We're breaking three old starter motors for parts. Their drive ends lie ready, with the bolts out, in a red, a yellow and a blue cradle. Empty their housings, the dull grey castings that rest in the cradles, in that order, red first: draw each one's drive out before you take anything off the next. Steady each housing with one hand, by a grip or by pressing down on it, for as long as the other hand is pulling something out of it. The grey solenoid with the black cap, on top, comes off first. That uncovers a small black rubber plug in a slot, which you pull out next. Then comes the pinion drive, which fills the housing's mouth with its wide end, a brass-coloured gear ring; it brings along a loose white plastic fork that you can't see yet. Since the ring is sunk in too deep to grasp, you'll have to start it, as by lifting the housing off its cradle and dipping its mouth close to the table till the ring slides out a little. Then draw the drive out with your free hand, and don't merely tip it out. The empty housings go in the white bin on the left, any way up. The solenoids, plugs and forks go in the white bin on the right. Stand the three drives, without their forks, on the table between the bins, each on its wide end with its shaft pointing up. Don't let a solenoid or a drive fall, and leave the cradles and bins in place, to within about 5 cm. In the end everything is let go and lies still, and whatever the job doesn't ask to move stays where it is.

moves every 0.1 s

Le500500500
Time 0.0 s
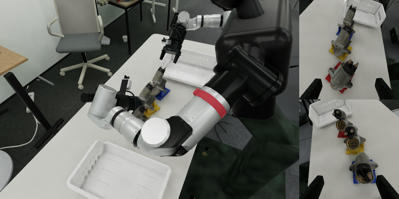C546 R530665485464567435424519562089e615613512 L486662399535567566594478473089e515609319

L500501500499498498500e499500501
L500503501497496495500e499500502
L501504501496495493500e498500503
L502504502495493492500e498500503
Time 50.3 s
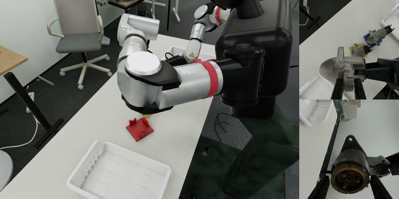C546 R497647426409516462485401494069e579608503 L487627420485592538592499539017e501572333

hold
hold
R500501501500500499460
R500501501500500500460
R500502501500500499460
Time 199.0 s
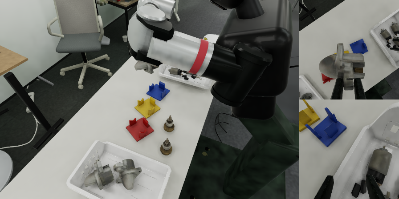C546 R558701510437575481489515598055e645632484 L504627455488595528586496551017e503563374

R452472454471513513500e490510492
R448463448465513513500e488511491
R448455446461512513500e487511490
R450447447458511513500e486511490
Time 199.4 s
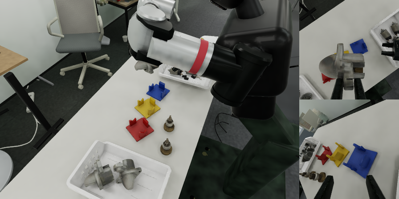C546 R538684489420547462501564577055e640636480 L504627455488595528586496551017e503563374

R455442450456509511500e486511489
R461440455456506509500e485510489
R468441462459503508500e485509490
R476446469463500507500e487508491
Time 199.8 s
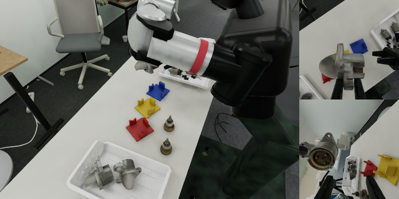C546 R525663474414514451498595531055e636640477 L504627455488595528586496551017e503563374

R482454476469499505500e488506492
R487465483477498503500e491505494
R492479490486499502500e494503496
R497491495495500502500e497501498
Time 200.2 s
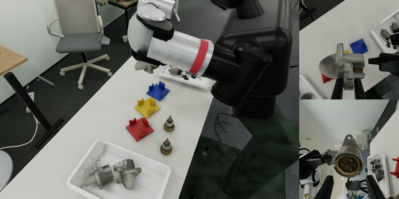C546 R520648467414493449494600497055e633642474 L504627455488595528586496551017e503563374

R499498498
hold
hold
hold
R494500496 L500500501
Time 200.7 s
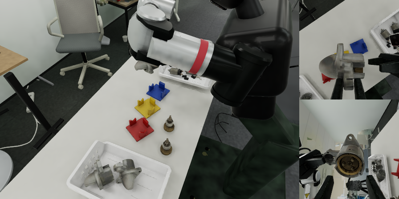C546 R520648466414492449493600496055e632642474 L504627455488595528586496551017e503563374

R489501493 L500500501499500500490
R487500492
R487500492 L500499501499501499490e499509503
R488500493500501500500 L500499502499500499490e499511504
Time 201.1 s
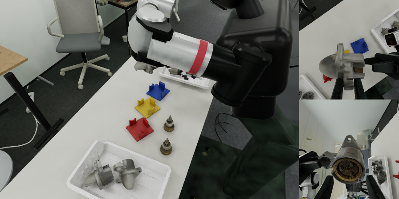C546 R515648463414492449493600496055e629643473 L504627455488596527586497551017e504564375

R492500495496501506500 L505497505496499505490
R497500497492500512500 L510495505492500512490
R498501500493500509500 L507495505494502510490
R497500501494500509500 L507496505494501510490e510505521
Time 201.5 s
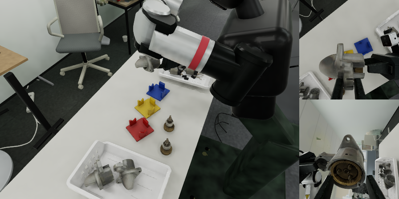C546 R514649462416477450481597489055e623645468 L506626456476595519585511551017e507562382

R497499500493500513500e479503497 L507496505492500513490e514507527
R497500500494501510500e485501501 L510497506495501508490
R497501498495500508500 L509497505495501508490
R499500499494499511500 L506496504493499512490
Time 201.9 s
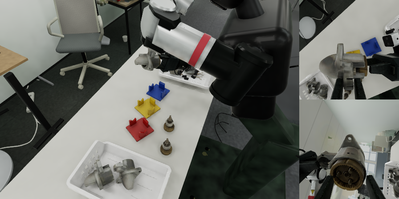C546 R514649462421461453466592481055e616646467 L509625458463592511583527549017e512563391

R497500499493500511500 L510498505493500512490e519507526
R496498500493500511500 L509498505493500511490e518509524
R497498499494500510500e476496510 L509500504494500509490
R496497499495500508500e478494512 L508500503495500508490
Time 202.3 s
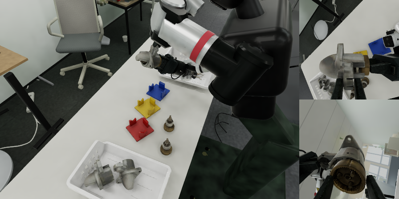C546 R514649462427445459453584473055e608645467 L512624460449586504577543546017e518563399

R498499498500498502500 L502500500498500502490
R498499499502499497500 L498500498501500497490
R500499500504499494500 L495500496503499493490
R502500500505500492500e526499512 L495501495503500491490
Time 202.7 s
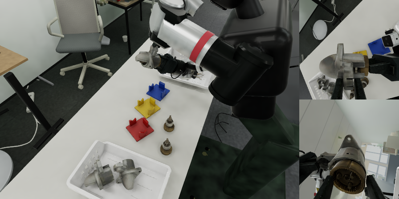C546 R513649462425450457457587474055e610645470 L511624460453588506579539547017e517563397

R503500501506500491500e529497515 L494501495504500490490
R504501499507499490500 L493501495505499490490
R503500500504499494500 L495500496503499493490
R503500500503500495500 L495501496502500494490
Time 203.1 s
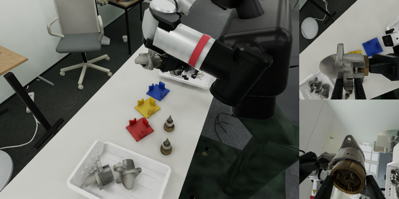C546 R514649462420462454467592480055e619644474 L509625458463592512583527549017e511565391

R501500500504500493500 L495502496503500493490e488513487
R502499500505500492500 L494502496504499492490e487514485
R502499500505499493500 L495502496504500492490
R502499500504499495500 L496501497503500493490
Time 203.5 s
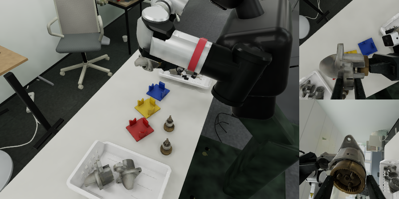C546 R514649462417473452476596486055e624642478 L507626457472594517585516550017e507568385

R502499500503500495500 L496501497502499494490
R502499500503500495500 L497501497502500495490
R503500500503499496500 L496502497502500495490
R502499501503499496500 L496502497502500495490
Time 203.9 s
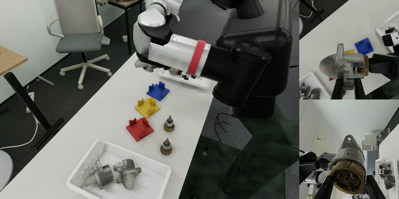C546 R514649463415480451483598490055e627640481 L506626456479595521586508550017e505570381

R502499501503500496500 L496502497502499495490
R502499500503500496500 L496501497502499495490
R502499500502500496500 L496502497501500496490
R502499500502500497500 L496501497501500496490
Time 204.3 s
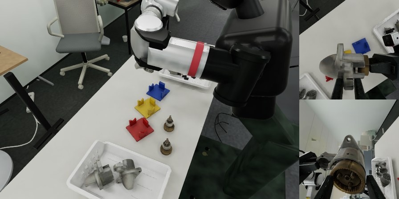C546 R515649463414486450488599493055e630638484 L505627456484596524586502551017e504571379

R501497500501499498518 L497501498
R501496500500499499518 L498500498
R500495500501500500510 L499500499
R500495499
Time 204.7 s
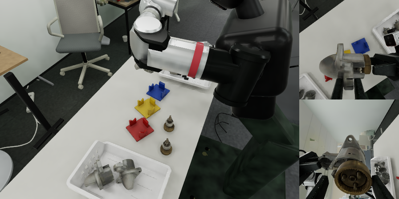C546 R515648463414489450490599494073e631637486 L504627455485596524586500551017e503572378

R500495499
R500496499
R500497500
R500498500
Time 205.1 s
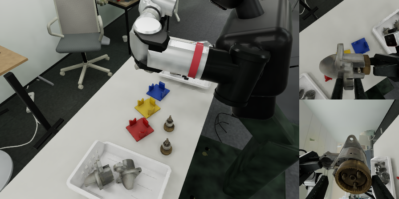C546 R515647463414489450490599494073e631637486 L504627455486596524586500551017e503572378

R500498500
R500498500
R500498500
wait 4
R498500499503500495500
R496501499506500489500
R498501499506499492500
R499501499506499492500
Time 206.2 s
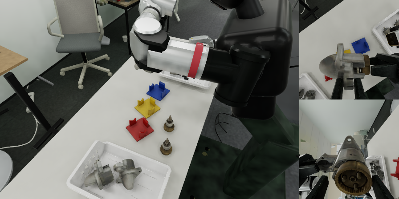C546 R514647463414501450502600500073e631631494 L504627455486596524586500551017e503572378

R497503499507500489500
R498501498506499492500
R500501499504499497495
R500501500501500500495
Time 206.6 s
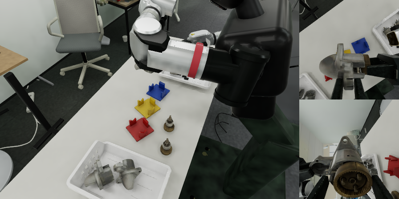C546 R514647462414512450510599506071e630624502 L504627455486596524586500551017e503572378

hold
hold
hold
hold
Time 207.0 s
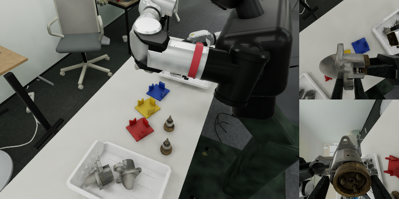C546 R514647462414511450510599505069e630624502 L504627455486596524586500551017e503572378

R500501501501500500460
R500501501501500500460
R500500500500500500460
R500500500500500500460
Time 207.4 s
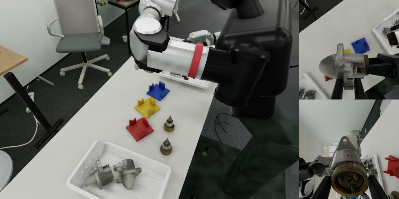C546 R513647462414511450510599506062e630625502 L504627455486596524586500551017e503572378

R500500500500500500460
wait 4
R506499502
R511498504499500501490
R509498503
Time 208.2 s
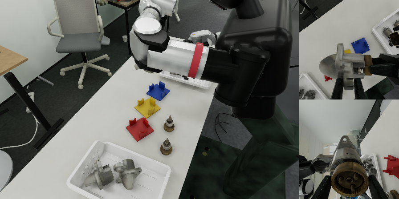C546 R516647464414511450509599506062e632624501 L504627455486596524586500551017e503572378

R508498503498500502490
R511498504498500503490
R513499507498501503490
R513499507498500502490
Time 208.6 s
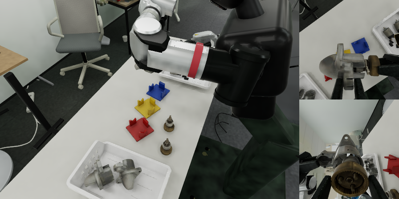C546 R520647466414508450506600504062e637626498 L504627455486596524586500551017e503572378

R513499507498500502490
R513499507498500503490
R513499507497500503490
R510499506498500502490
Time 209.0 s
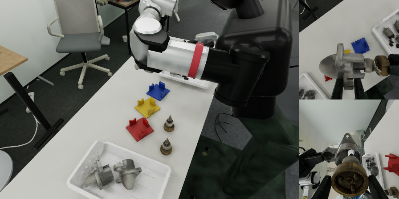C546 R525647469414503449503600502062e641627494 L504627455486596524586500551017e503572378

R510498506
R510498505
R510498504
R509497504499500501490
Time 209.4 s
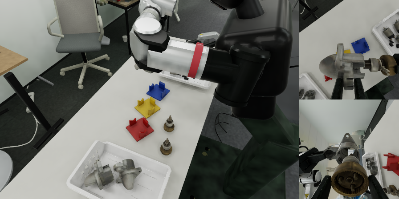C546 R529647471414503450502600502062e644626493 L504627455486596524586500551017e503572378

R508497504
R507498503
R505498502
R505498502
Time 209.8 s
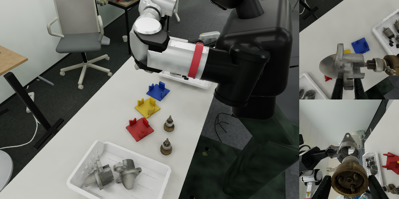C546 R532647473413502450502600501062e646625493 L504627455486596524586500551017e503572378

R505498502
R505498502
R504498502
R504498502
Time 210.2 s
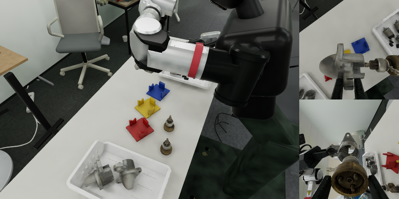C546 R533647474413502450502600501062e648624492 L504627455486596524586500551017e503572378

R504498502
R504498502
R504498502499500501490
R504498502
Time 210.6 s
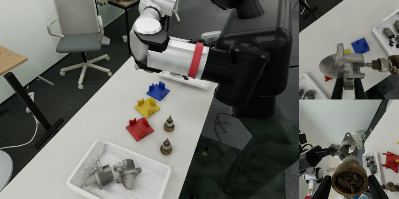C546 R535647475413502450502600501062e649624492 L504627455486596524586500551017e503572378

R504498502
R503498501
R503498501
R504498502
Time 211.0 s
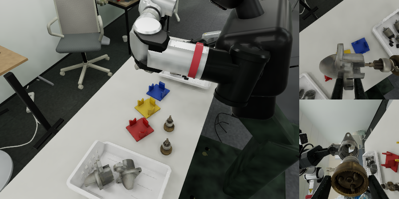C546 R536647475413502450501600501062e649624492 L504627455486596524586500551017e503572378

R504498502
R502498501
R501498500
R500498499
R500498499
R500498500
hold
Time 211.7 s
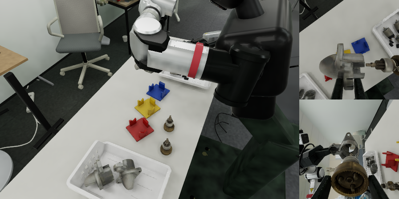C546 R537647476413501450501600500062e650623492 L504627455486596524586500551017e503573377

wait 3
L500501500e500501499
L499503497500500498490e498506496
L498507493501499496490e496512492
L497511489501499494490e494519487
L495514486501499493490e494524483
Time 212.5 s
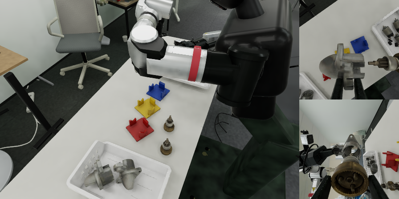C546 R537646476413501450501600500062e650623492 L503630452491596525586495551017e502578373

L493517481502497491490e494529478
L490519476502496490490e495532473
L487522471501496490490e497535469
L484525465502494490490e500537465
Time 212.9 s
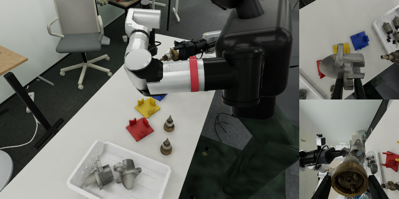C546 R537646476413501450501600500062e650623492 L499638442502596527582483555017e500591362

L482527458502493491490e504538459
L480529451500492492490e508537456
L480531444499490492490e512534454
L480532437499489493490e517531450
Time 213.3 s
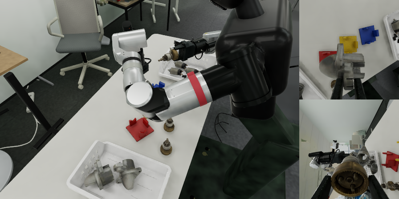C546 R537646476413501450501600500062e650623492 L492647424508596528574475563017e503603347

L481532429497489495490e521528448
L484530423495489497490e525522449
L488528419494489498490e528517449
L492525415492490498490e530511451
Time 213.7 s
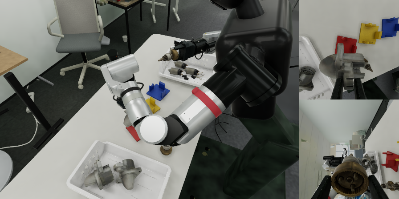C546 R537646476413501450501600500062e650623492 L484660389508597523562477575017e515613324

L496521413490491499490e531505453
L500516414489491500490e531499456
L504510416489492500490e531495460
L507505420488494500490e530492464
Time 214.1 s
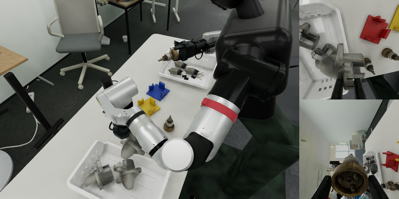C546 R537646476413501450501600500062e650623492 L484666359506599510554488584017e526613309

L509501426488495500490e527489469
L511497434488496500490e524487473
L511495442489497500490e521486478
L510494452490498500490e517487482
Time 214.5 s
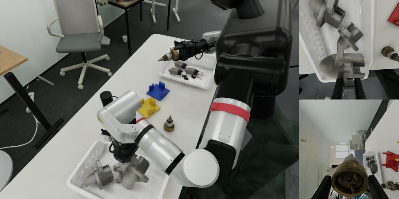C546 R537646476413501450501600500062e650623492 L489664330506600493549504587017e536608298

L508493461492498500490e513489487
L506494472494499500490e509492491
L504496484496500499490e505495495
L503499494e502498498
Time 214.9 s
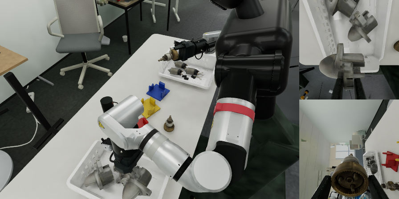C546 R537646476413501450501600500062e650623492 L491662320506599485548510587017e540605295

L501500498
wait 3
L499509499501500501490e504507501
L495532496504500501490e511523507
L496560495506501501490e519541515
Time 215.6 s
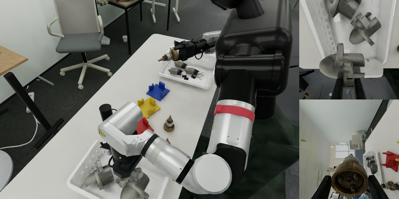C546 R537646476413501450501600500062e650623492 L489667319504599487549509587017e541608296

L505576496506503500490e524548522
L514574500505504498490e524544524
L515552503503503497490e516529519
L508523505e507513509
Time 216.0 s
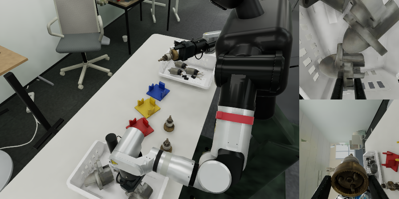C546 R537646476413501450501600500062e650623492 L492694317505600492554504584017e550625304

L500505503
hold
hold
hold
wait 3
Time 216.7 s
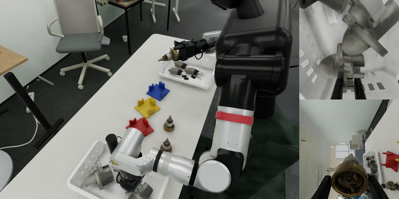C546 R537646476413501450501600500062e650623492 L492695318505600493554503584017e550625305

L500500501500500500535
L500500501500500500535
L501500500500500500527
L501501500500500500508
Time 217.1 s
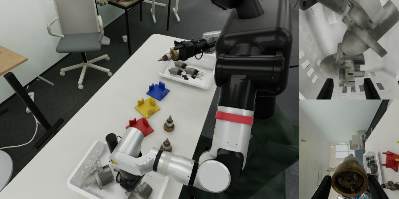C546 R537646476413501450501600500062e650623492 L492695318505600493554503584050e550625305

L501501499
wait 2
L500494500
L500488501
L499484500
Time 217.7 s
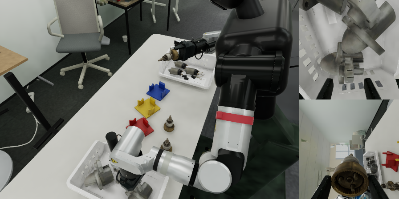C546 R537646476413501450501600500062e650623492 L492693318505600493554503584050e550624304

L499484500e496486489
L499487500e495484488
L500493498
L500498499
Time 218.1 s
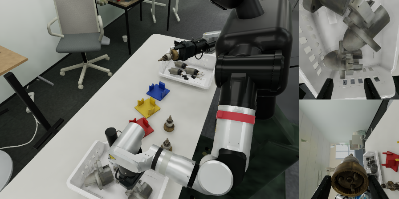C546 R537646476413501450501600500062e650623492 L492689318505600493554503584050e549621301

hold
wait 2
L500505528508499501500e500507506
L501510601528496502500e499523522
L508498681550494501500e498539542
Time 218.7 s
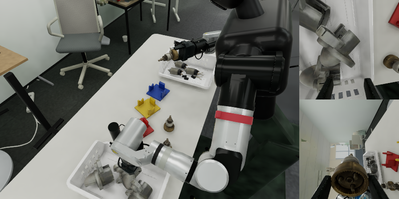C546 R537646476413501450501600500062e650623492 L492691335503599510550490586050e549624304

L508491627535497500500e498527531
L516466630537498496500e497525536
L525439655546495491500e496527546
L522452607531500494500e497519534
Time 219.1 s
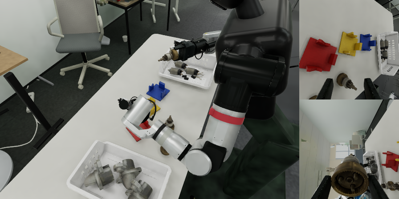C546 R537646476413501450501600500062e650623492 L498675403505571570542435563050e547637321

L514470551516501496500e499509519
L506485523508500498500e500504509
L503492512504500500500
L500500501
